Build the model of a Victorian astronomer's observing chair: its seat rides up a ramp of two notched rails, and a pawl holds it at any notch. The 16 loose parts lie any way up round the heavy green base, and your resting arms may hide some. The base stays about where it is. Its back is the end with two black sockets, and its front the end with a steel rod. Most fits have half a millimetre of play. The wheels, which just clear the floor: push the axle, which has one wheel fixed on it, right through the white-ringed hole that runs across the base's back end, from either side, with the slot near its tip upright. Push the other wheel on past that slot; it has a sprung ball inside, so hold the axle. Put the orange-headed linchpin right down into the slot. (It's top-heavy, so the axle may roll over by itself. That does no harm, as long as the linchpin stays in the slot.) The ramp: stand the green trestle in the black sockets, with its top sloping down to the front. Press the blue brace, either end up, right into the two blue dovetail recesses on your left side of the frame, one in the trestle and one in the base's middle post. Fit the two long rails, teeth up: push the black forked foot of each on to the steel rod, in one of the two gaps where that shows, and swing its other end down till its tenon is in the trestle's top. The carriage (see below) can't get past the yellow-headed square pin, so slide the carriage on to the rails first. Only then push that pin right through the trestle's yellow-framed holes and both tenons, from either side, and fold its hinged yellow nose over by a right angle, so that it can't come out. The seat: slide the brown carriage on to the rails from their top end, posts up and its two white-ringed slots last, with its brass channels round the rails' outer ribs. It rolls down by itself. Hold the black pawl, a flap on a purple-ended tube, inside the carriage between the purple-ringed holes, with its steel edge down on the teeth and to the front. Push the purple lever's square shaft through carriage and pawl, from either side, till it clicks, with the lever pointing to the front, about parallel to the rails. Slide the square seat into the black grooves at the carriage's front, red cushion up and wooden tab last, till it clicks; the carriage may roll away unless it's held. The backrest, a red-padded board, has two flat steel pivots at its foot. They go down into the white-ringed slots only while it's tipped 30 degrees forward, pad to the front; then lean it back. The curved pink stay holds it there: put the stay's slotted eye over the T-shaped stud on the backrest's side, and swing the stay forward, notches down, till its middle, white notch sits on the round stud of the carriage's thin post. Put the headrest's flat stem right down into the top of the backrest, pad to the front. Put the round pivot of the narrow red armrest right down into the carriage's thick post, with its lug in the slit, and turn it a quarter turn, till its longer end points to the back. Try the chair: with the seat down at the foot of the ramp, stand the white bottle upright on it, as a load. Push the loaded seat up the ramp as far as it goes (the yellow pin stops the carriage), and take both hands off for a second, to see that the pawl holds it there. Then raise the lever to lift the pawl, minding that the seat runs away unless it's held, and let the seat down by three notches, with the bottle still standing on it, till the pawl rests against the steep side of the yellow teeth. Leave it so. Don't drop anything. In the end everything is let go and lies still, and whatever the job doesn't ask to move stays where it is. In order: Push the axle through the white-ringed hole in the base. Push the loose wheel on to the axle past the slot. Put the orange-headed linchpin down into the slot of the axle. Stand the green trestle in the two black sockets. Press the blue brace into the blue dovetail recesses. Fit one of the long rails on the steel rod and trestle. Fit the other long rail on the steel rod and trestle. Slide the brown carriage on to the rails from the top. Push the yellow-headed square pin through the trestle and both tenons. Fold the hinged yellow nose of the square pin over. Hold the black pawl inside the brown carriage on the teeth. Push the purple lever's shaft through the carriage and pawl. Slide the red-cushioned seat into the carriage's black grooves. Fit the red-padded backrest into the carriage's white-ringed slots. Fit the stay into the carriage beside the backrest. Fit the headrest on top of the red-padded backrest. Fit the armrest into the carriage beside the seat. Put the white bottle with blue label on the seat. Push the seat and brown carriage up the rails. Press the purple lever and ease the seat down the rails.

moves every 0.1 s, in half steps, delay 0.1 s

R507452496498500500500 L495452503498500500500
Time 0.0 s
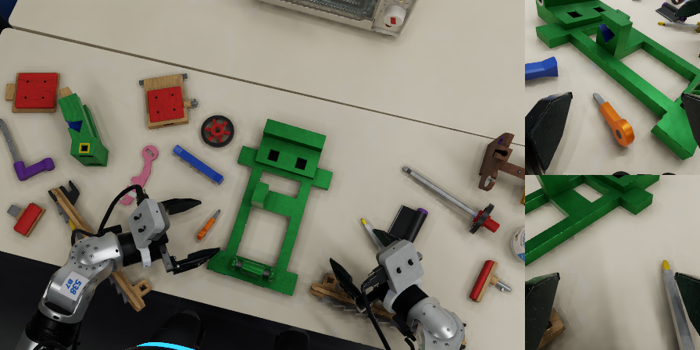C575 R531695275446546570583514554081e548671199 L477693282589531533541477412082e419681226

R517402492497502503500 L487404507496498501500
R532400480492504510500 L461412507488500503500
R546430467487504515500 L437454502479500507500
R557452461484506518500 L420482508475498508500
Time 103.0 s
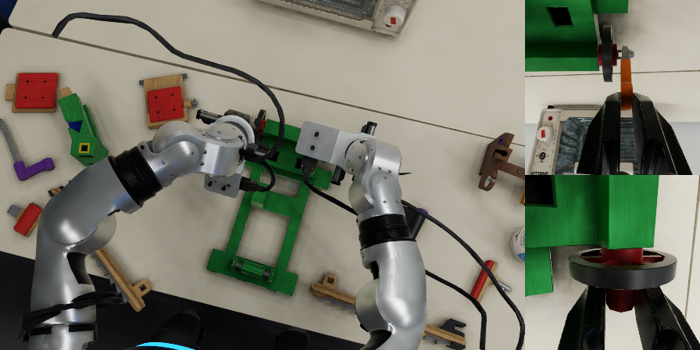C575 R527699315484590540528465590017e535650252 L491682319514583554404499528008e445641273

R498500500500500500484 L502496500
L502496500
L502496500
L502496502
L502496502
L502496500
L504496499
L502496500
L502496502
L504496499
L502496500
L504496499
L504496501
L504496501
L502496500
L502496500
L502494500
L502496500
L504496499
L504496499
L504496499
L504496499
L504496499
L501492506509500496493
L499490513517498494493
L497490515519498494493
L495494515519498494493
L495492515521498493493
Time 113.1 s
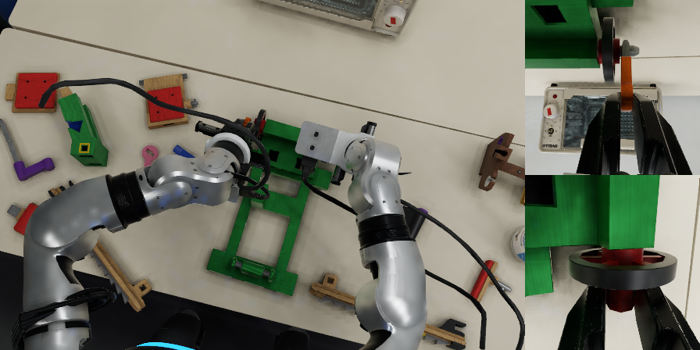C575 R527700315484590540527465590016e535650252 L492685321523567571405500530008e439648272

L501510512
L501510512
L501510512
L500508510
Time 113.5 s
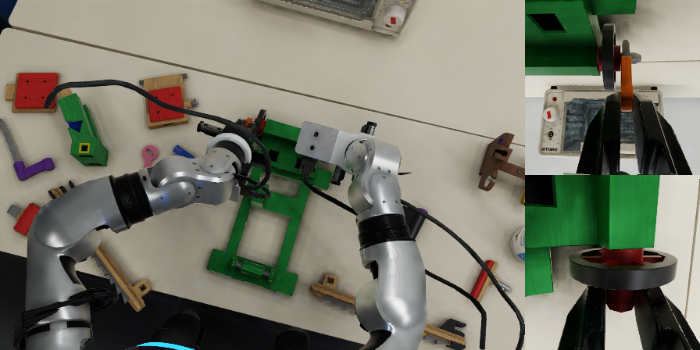C575 R527700315484590540527465590016e535650252 L492687322523567571405500530008e440648272

L497504507502500502493
L500500500500500500493
hold
L500498498
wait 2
L500498500504500499493
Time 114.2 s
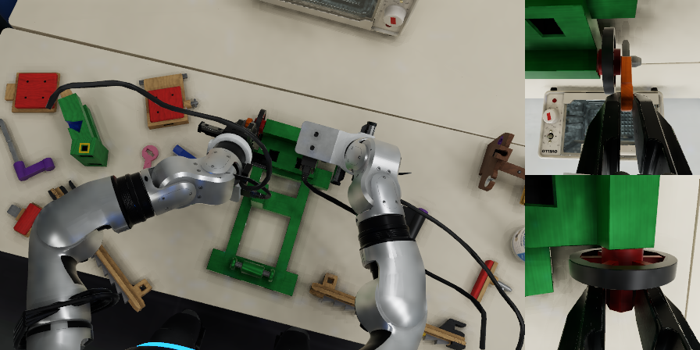C575 R527700315484590540528465590016e535650252 L493687322522567571405500530008e440649272

L499480494
L496462491
L497458497
L503462503
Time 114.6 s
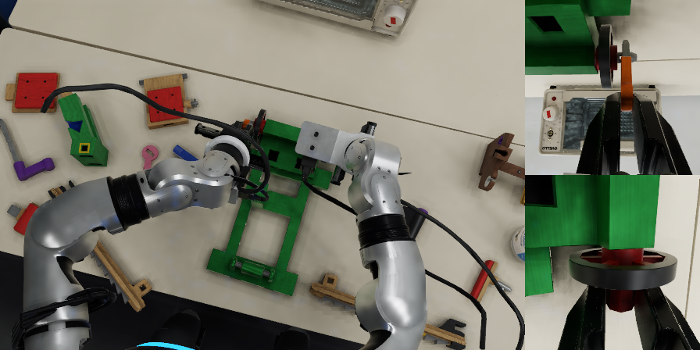C575 R527700315484590540528465590016e535650252 L491684320522566572405499530008e439648272

L504476507
L500486508
L499490506
L501490506
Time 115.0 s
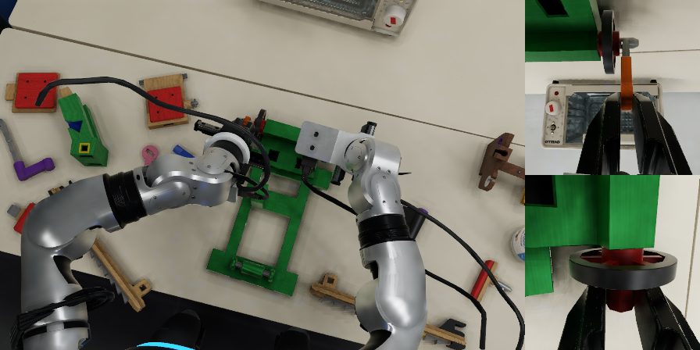C575 R527700315484590540528465590016e535650252 L492682320522567571405499531008e439646272

L501490506
L501490506
L501490504
L501490504
L501492504
L499492504
L499492504
L501492504
L501492504
L501492504
L501492504
L501492504
L501496504
hold
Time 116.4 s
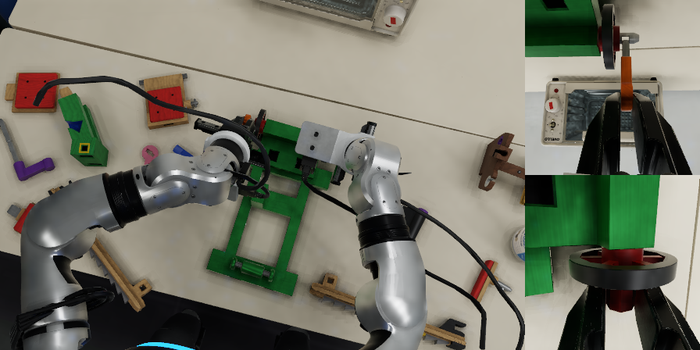C575 R527700315484590540528465590016e535650252 L492681321523566572405500530008e439646272

hold
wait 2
L498498502
L497498505502500500493
L497502505
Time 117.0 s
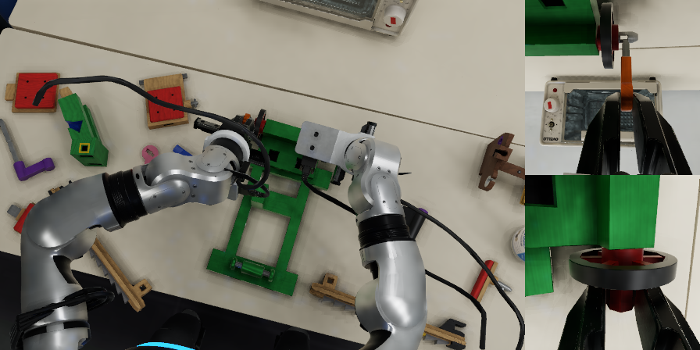C575 R527700315484590540528465590016e535650252 L492681321523566572405500530008e439646272

L497506507
L497508507
L497512505
L498514502
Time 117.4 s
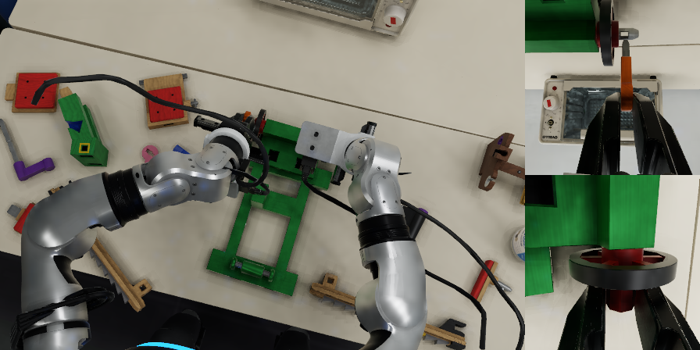C575 R527700315484590540528465590016e535650252 L492681322523565572405501530008e439646272

L497516503
L497518503
L497520503
L499522504
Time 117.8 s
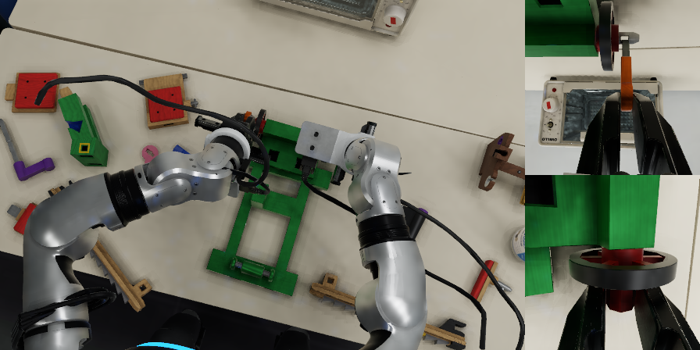C575 R527700315484590540528465590016e535650252 L492683322523565572405501530008e439647272

L497522507
L500500500
L500500500500500500493
hold
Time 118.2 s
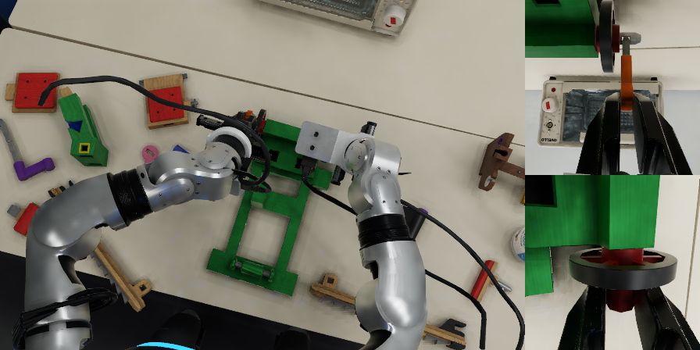C575 R527700315484590540528465590016e535650252 L493683323523564573405501530008e440647272

hold
L495500497504500499493
L495496495510500498493
L497502495510500500493
L500506498506500501493
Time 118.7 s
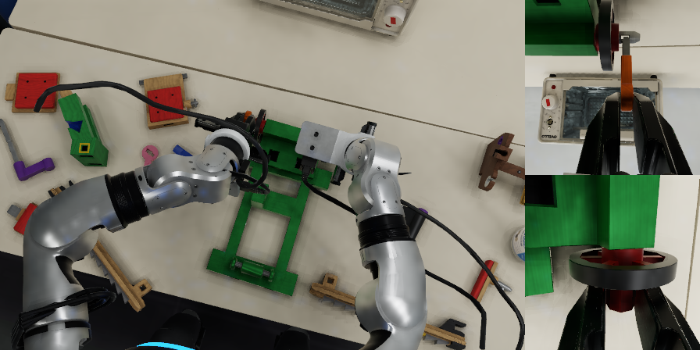C575 R527700315484590540528465590016e535650252 L492682323524562575405501530008e439648272

L498512502
L500518502
L499522504
L499522506
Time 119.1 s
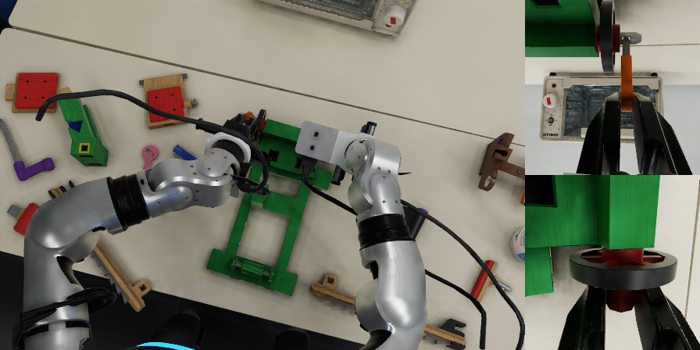C575 R527700315484590540528465590016e535650252 L493683323524561576405501530008e439648272

L500500500
L500500500500500500492
L500504498
hold
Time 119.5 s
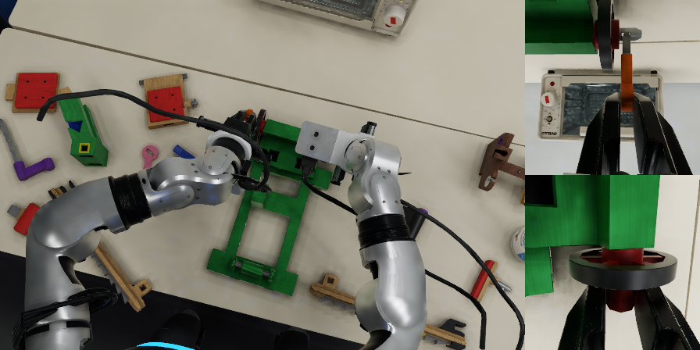C575 R527700315484590540528465590016e535650252 L493683324524560577404501529008e439649272

hold
L498502492504500499493
L499502486508502498493
L498500482512504497493
L500506490508504500493
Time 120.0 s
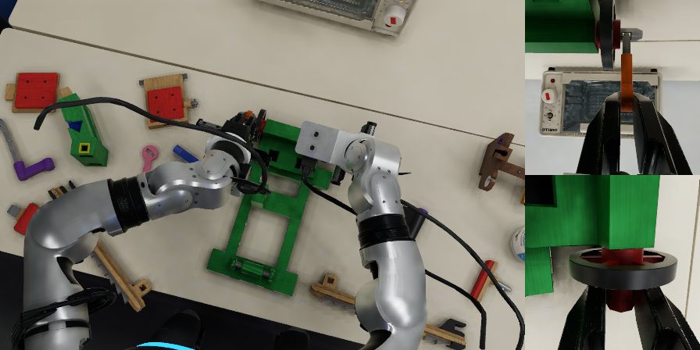C575 R527700315484590540528465590016e535650252 L493683322525557578405502530008e438649272

L502508498
L500512502
L501516504
L499518504
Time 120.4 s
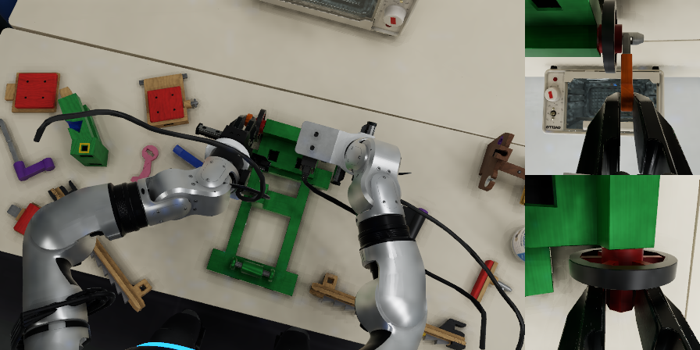C575 R527700315484590540528465590016e535650252 L493684322526555579405501530008e438651271

L499520504
L501520506
L501516504
L500500500
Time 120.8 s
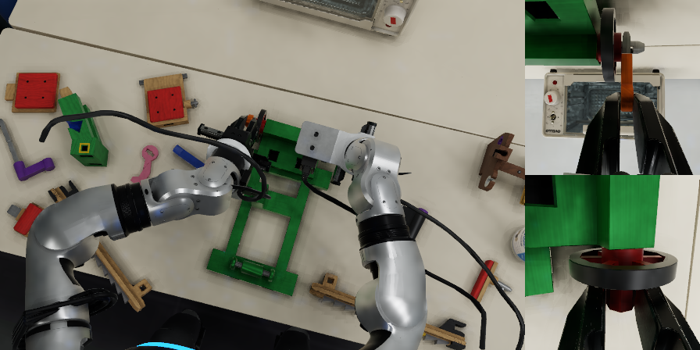C575 R527700315484590540528465590016e535650252 L493687323526556579405501530008e438652271

L500500500
hold
hold
hold
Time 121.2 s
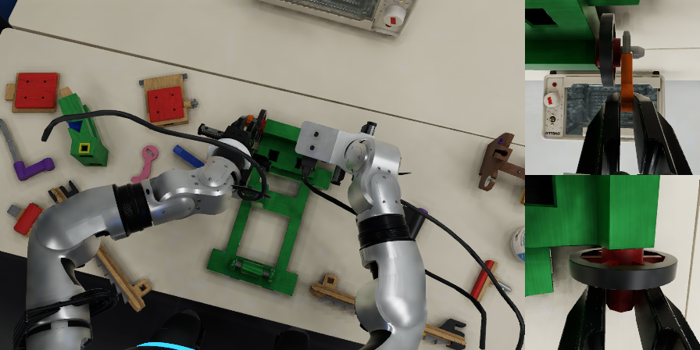C575 R527700315484590540528465590016e535650252 L493686323526555579405500530008e439652271

L500502500500500500514
L500502500500500500512
L500502500500500500508
hold
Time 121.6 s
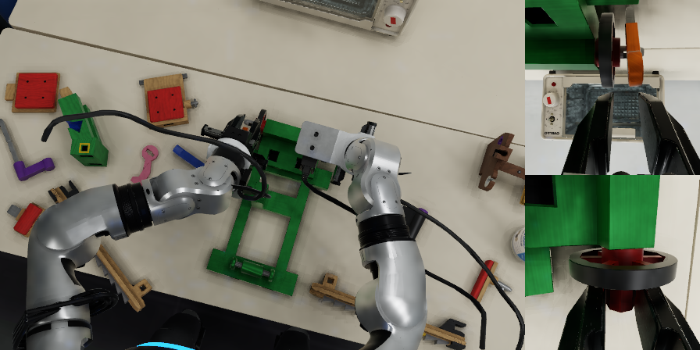C575 R527700315484590540528465590016e535650252 L493686323525555579405501530018e439652271

hold
hold
hold
R502500498500500500514
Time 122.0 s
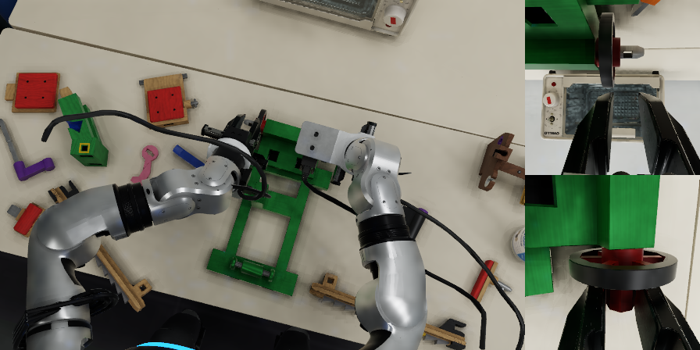C575 R527700315484590540528465590016e535650252 L493686323525555579405501530018e439652271

R502502498498500500512
R501502496498500500509
R503504493
R503504493
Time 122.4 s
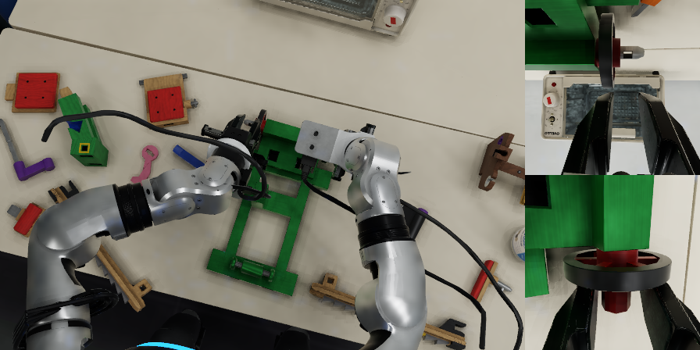C575 R527699316484590541527464589027e535650252 L493687323525555579405501530018e439652271

R505504493
R505504493
R505504493
R505504493
R505504493
R505502495
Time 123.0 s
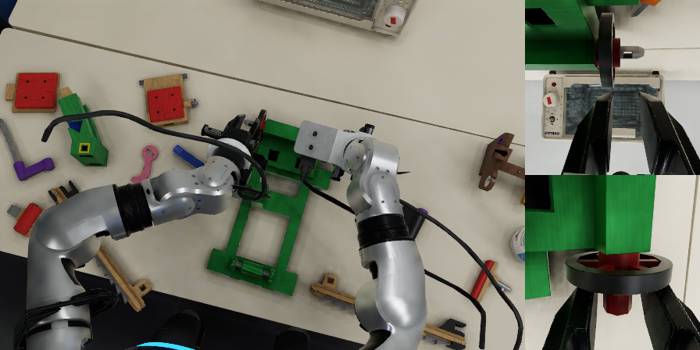C575 R527699316484590541527464589027e535650252 L493687323525555579405501530018e439652271

R505502495
R505504495
R505502495
R505502495
R505502495
R505504495
R505502495
R505504495
R505504495
R507504494
R507504494
R507504494
R507504494
R507504494
R505504495
R503502497
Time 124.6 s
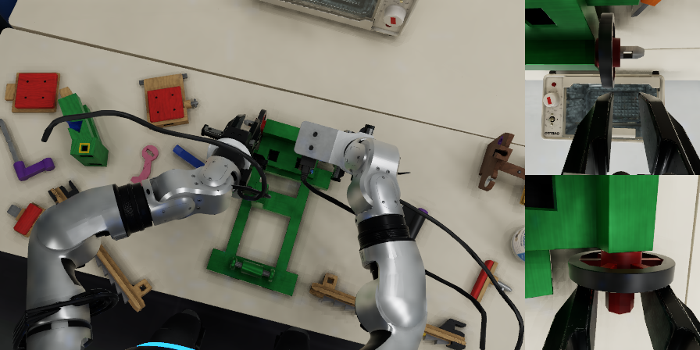C575 R527699315484590540527465590027e535651251 L493687323525555579405501530018e439652271

hold
hold
R502500502513500495500
R501498504527500492500
R495494505537498490500
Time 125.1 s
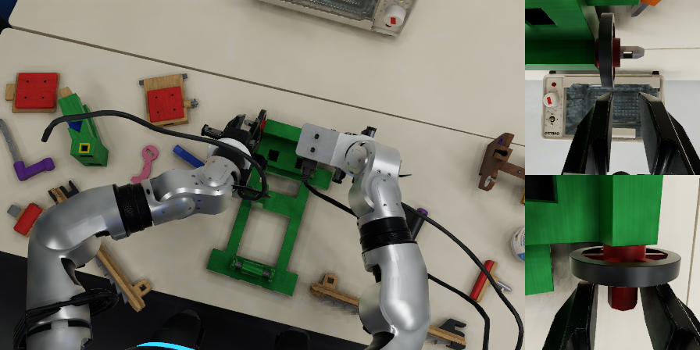C575 R528701315486588545528460587027e538652249 L493687323525555579405501530018e439652271

R490488510541498489500
R492488510541500489500
R494490510541500489500
R498490509539500489500
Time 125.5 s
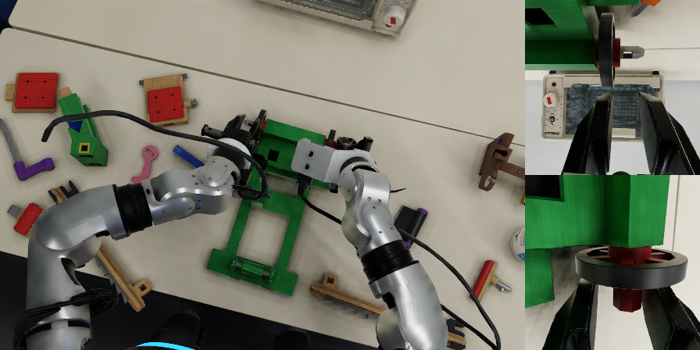C575 R527700316491576565524438575027e543657244 L493687323525555579405501530018e439652271

R500488508539500489500
R499490506525500492500
R501492504514500497500
R500494502
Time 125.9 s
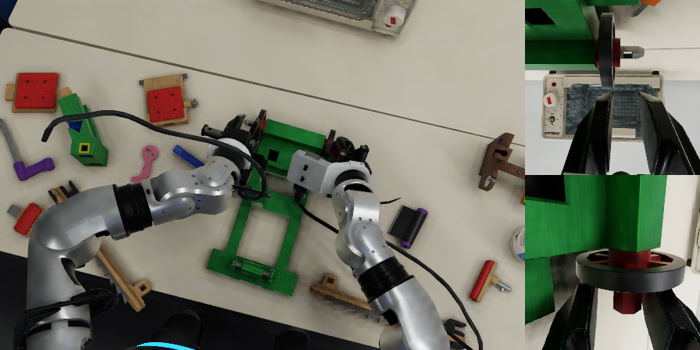C575 R528699317495565576520426565027e544660240 L493687323525555579405501530018e439652271

R500496502
R500494502
R500496502
R500496502
R500496502
R500496502
R500496502
hold
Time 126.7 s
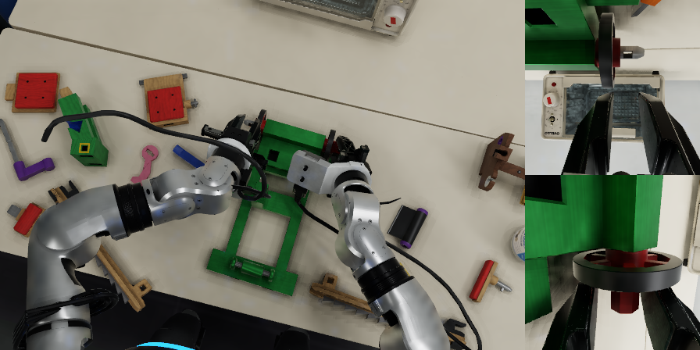C575 R528699317495564577520426564027e544660240 L493687323525555579405501530018e439652271

hold
hold
R500500500500500500473
R500502500500500500473
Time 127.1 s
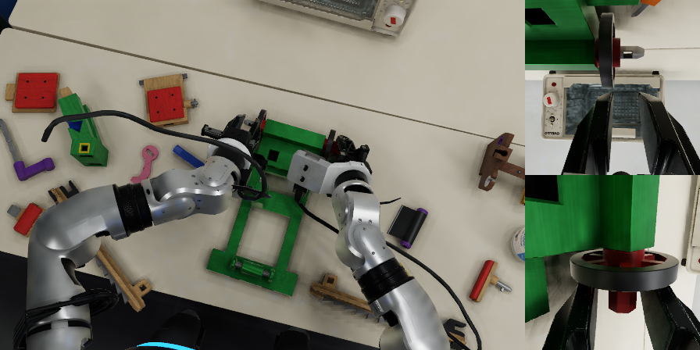C575 R528698317495564577521425563015e544660240 L493687323525555579405501530018e439652271

R498502498498498500486
R498502498498500500485
R498502498498500500485
hold
L490486476498508502500
L478472450497514503500
L482472447495516503500
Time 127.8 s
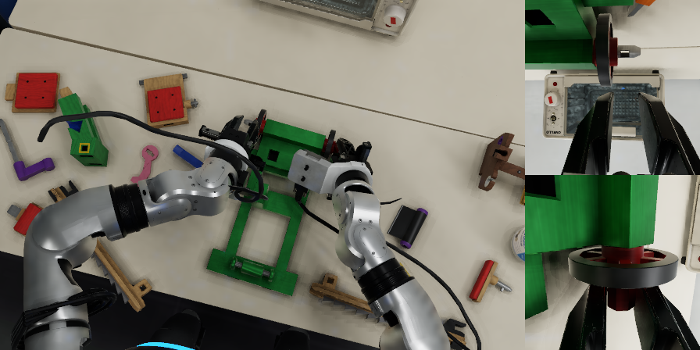C575 R528698317495564577521425563015e544660240 L490685320527556578406499534018e435651270

L488490458491524504500
L485508469488534509500
L473516473484536512500
L473520471482532512500
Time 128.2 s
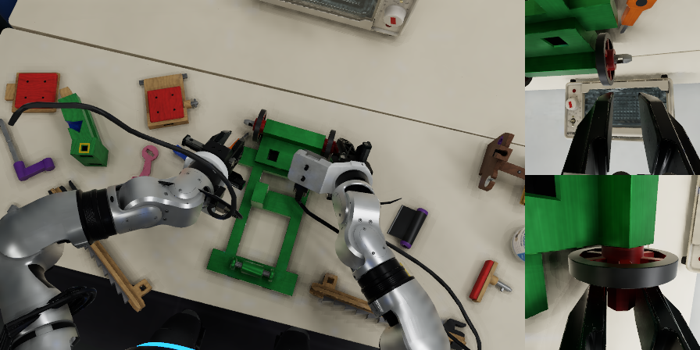C575 R528698317495564577521425563015e544660240 L486685314537563569413497549018e428647268

L478518476484524510500
L481512480487518507514
L482508486489512505514
L483504489491508504507
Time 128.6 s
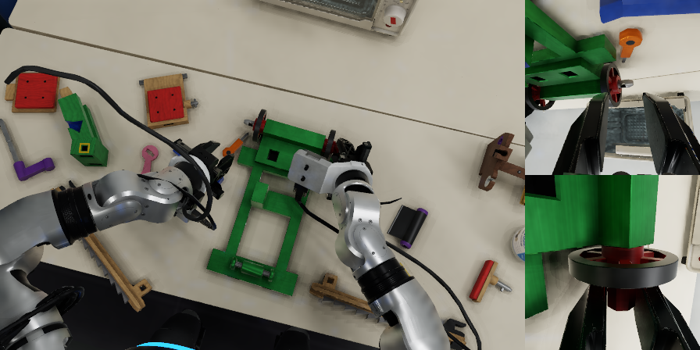C575 R528698317495564577521426563015e544660240 L482689310541571558420498560031e424644267

L488502490493508504500
L486502493495506503500
L484502493495506503500
L486502493495506503500
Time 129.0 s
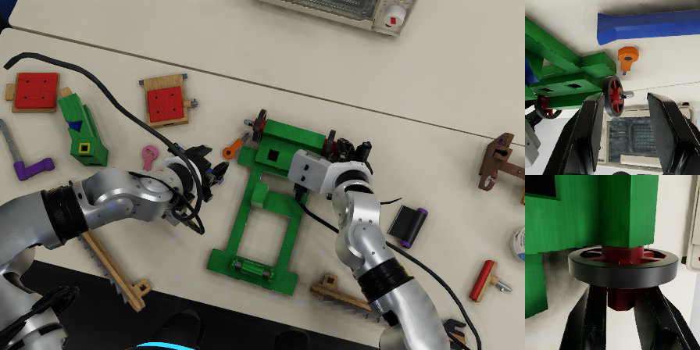C575 R528698317495564577521426563015e544660240 L480690307542574552423500564032e422643266

L489500496497504503500
L492498500
L495496503
L497494505
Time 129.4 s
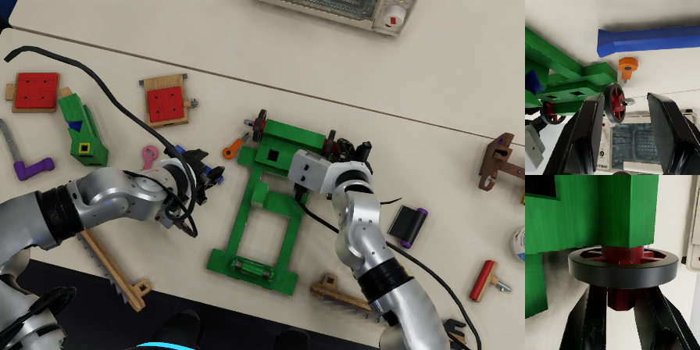C575 R528698317495564577521426563015e544660240 L479691306543576549424500565032e422642265

L497496505
L497496505
L497494505
L497494505
L497494505
L497496505
L497494505
L499496504
L499496504
L499496504
L499496504
L499496504
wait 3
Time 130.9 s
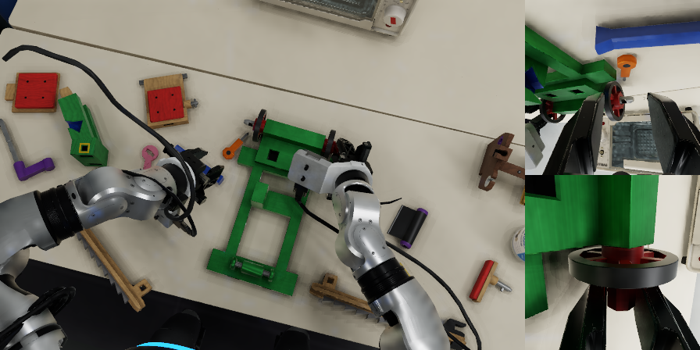C575 R528698317495564577521426563015e544660240 L479690307543575550424500565032e422643265

L505518511
L509532521500502500500
L510540526500502502500
L503534524
L504528518
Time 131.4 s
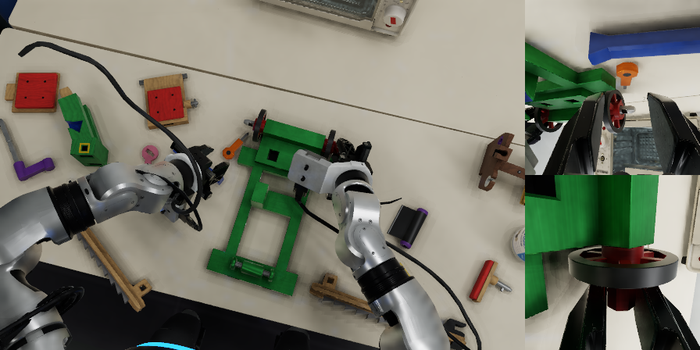C575 R528698317495564577521426563015e544660240 L481695310543576549425500567032e425645267

L505524513
L507520511
L504518509
L502516508
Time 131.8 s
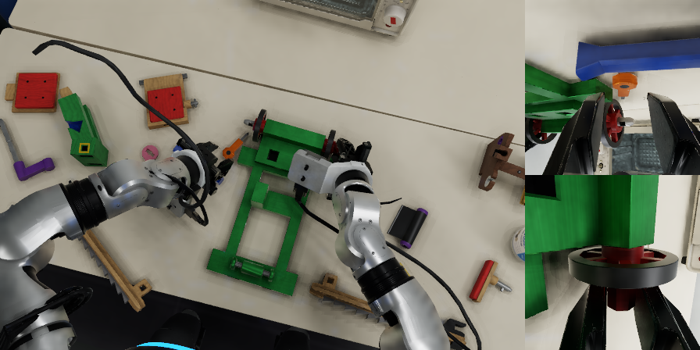C575 R528698317495564577521426563015e544660240 L482699312543576549425499566032e427647268

L503516505
L506516507
L505514505
L501510504
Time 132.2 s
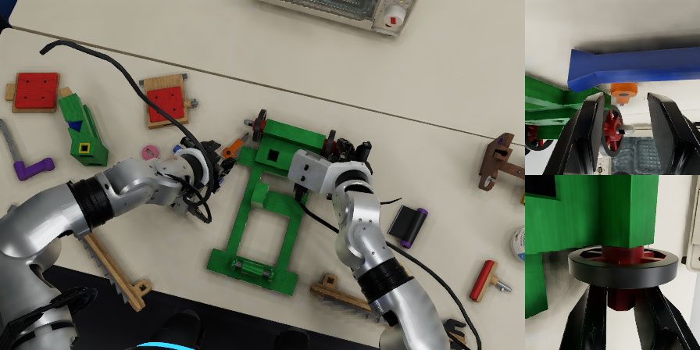C575 R528698317495564577521426563015e544660240 L483701313543576549425499566032e429648269

L498506500
L500506498
L502506498
L500504498
L500504498
L500504498
hold
hold
L500504498
L500504498
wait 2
L500504500500502500500
hold
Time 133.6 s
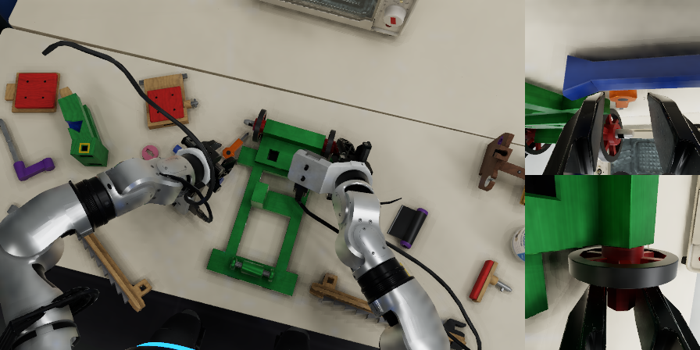C575 R528698317495564577521426563015e544660240 L483701313543576549425499566032e429649269

hold
hold
hold
hold
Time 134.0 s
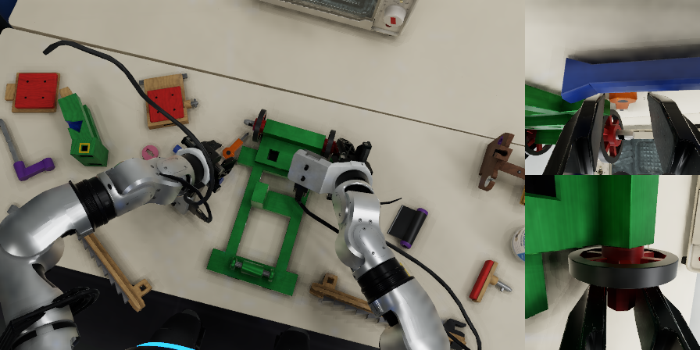C575 R528698317495564577521426563015e544660240 L483702313543576549426499567032e429649269

L500502498500500500468
L500502500500500500468
L500490500500500500481
L498480500500500500481
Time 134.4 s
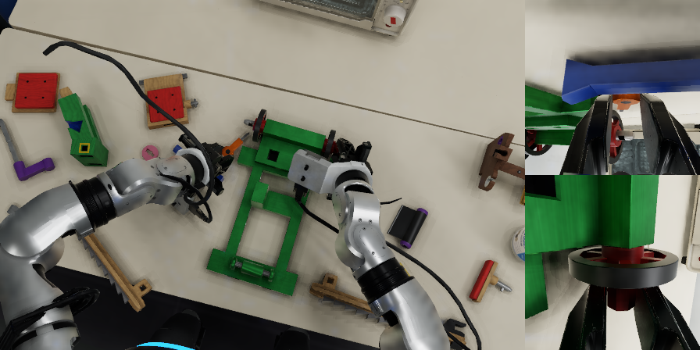C575 R528698317495564577521426563015e544660240 L483702313543576549426499567019e429648269

L500460498500500500481
L504442499
L505456497
L503478497
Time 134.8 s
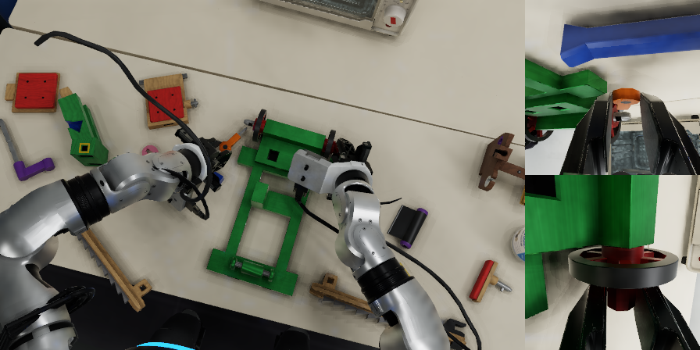C575 R528698317495564577521425563015e544660240 L483695314543576549426498567019e428646269

L503490497
L502490500
L502490502
L504490501
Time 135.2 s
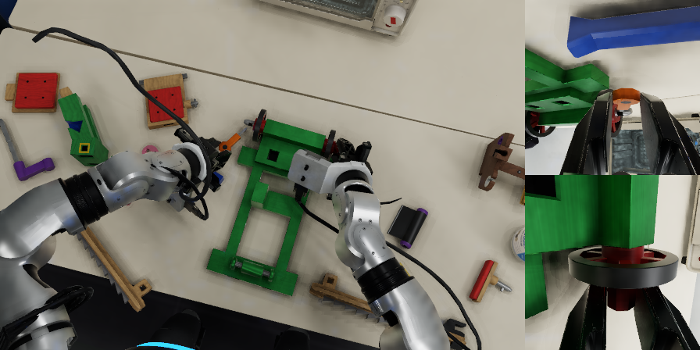C575 R528698317495564577521426563015e544660240 L482695313543576549426499567019e428645269

L504490501
L504490501
L504490501
L504490501
L504490501
L504494501
L502496500
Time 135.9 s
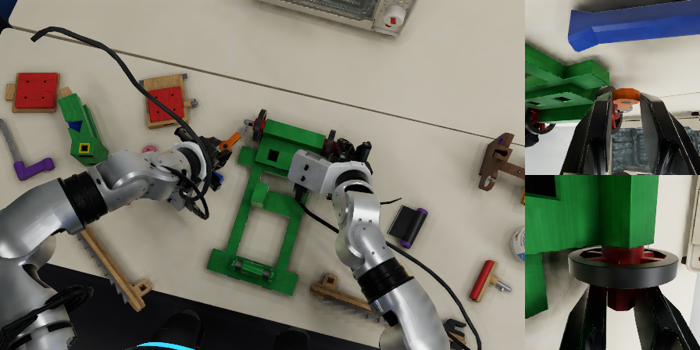C575 R528698317495564577521425563015e544660240 L483694313543576549426499567019e428645269

hold
hold
hold
hold
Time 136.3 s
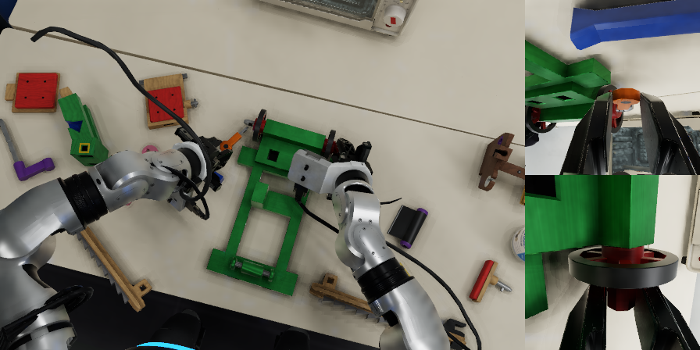C575 R528698317495564577521425563015e544660240 L483694313543576549426499567019e428645269

L510488506495490489490
L519478510491480477490
L522476514487472468490
L519480510484470467490
L516484509482470467490
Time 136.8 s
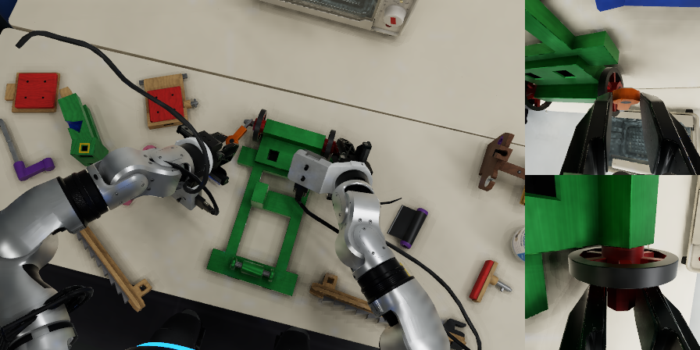C575 R528698317495564577521425563015e544660240 L486690315547572550418514556019e428645269

L514484507480470468490
L510486508481470469490
L508486508479470470490
L504488509477470470490
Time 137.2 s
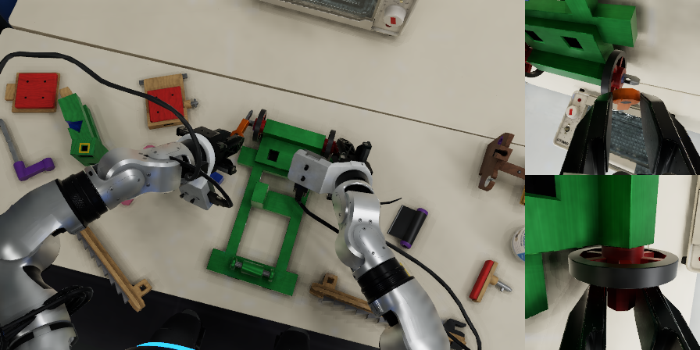C575 R528698317495564577521425563015e544660240 L488687316551569551414535538019e428647268

L502490508477470470490
L497494507475470473490
L497494507473470473490
L495494505473472473490
